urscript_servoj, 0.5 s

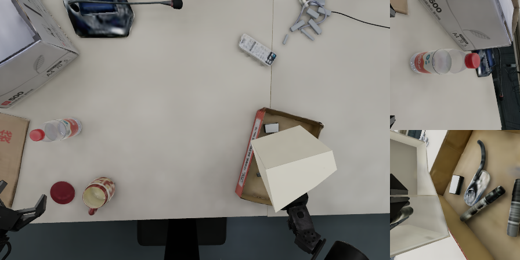R joints -26 -105 70 -149 104 -5 40, 299 -295 180, 71 10 -69, -29 94 -17, 3. L joints 48 18 55 -138 21 39 -52, 251 441 200, 74 -28 -61, -36 -93 -1, 107. Camera 498 -3 877, -13 -4 -99, 2 -100 4
servoj([-0.4535, -1.8285, 1.2279, -2.6070, 1.8214, -0.0848, 0.6938]) # right
rq_move(249) # right
servoj([0.8434, 0.3076, 0.9645, -2.4134, 0.3621, 0.6846, -0.9109]) # left
rq_move(0) # left

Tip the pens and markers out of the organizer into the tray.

servoj([-0.3335, -1.7088, 1.2921, -2.5967, 2.3556, -0.2138, 1.0567]) # right
rq_move(255) # right
